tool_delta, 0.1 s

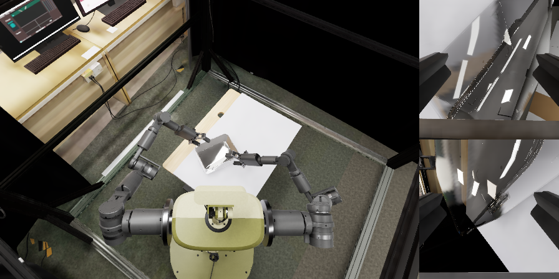R 137 1285 525, -75 60 26, 57 80 -20, 78. L -13 1291 635, 74 66 -12, 65 -75 -9, 78. Camera 1387, 1 89 46, 100 -1 0

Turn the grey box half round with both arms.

R493494508500502501500 L506510508500500500500
